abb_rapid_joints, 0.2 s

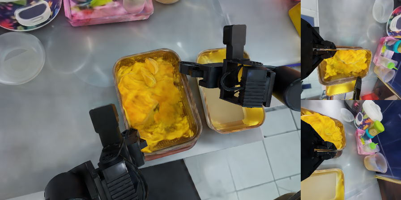R joints -10 -62 46 -131 -98 8 -54, 380 -168 164, 57 18 -81, -12 -95 -30, 6. L joints -19 57 -64 -140 103 16 66, 251 54 160, 33 -32 -89, -13 -95 29, 5. Camera 206 141 861, 16 -24 -96, -38 -91 17
T_ROB_R: MoveAbsJ [-9.7,-62.4,46.0,-130.9,-98.3,7.9,-53.9], vmax, fine, tool0;
T_ROB_R: g_MoveTo 5.5;
T_ROB_L: MoveAbsJ [-19.4,57.4,-63.7,-140.3,102.7,16.2,65.6], vmax, fine, tool0;
T_ROB_L: g_MoveTo 4.6;

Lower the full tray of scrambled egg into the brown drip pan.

T_ROB_R: MoveAbsJ [-9.2,-63.4,45.8,-130.8,-98.7,7.6,-53.1], vmax, fine, tool0;
T_ROB_R: g_MoveTo 0.0;
T_ROB_L: MoveAbsJ [-19.3,56.2,-64.2,-140.2,102.0,16.2,66.4], vmax, fine, tool0;
T_ROB_L: g_MoveTo 0.0;
